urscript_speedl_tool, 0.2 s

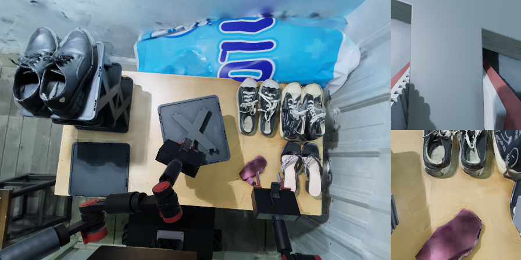R 275 844 -83, 5 63 78, 100 1 -7, 70. L -25 845 38, 20 87 45, 91 0 -42, 32. Camera 1038, 0 99 11, 100 0 0

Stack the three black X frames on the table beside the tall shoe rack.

speedl(in_tool([0.000, 0.000, 0.000, 0.00, 0.00, 0.00]), a=5) # right
rq_move(0) # right
speedl(in_tool([0.015, 0.001, -0.032, 0.00, 0.00, 0.00]), a=5) # left
rq_move(255) # left
